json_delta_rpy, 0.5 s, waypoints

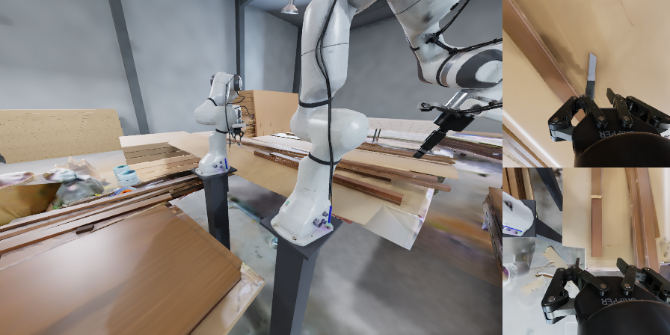R 367 -537 565, 2 34 -94, 100 -2 1, 87. L 487 787 394, 3 -3 -100, -90 44 -3, 46. Camera -492 -571 737, 61 71 -36, 76 -65 1

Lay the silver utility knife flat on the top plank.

{"right": {"position": {"x": 0.0, "y": 0.0, "z": -0.1}}, "left": {"position": {"x": 5.1, "y": -6.8, "z": -42.9}, "rotation": {"roll": -0.8, "pitch": -2.8, "yaw": -1.7}}}
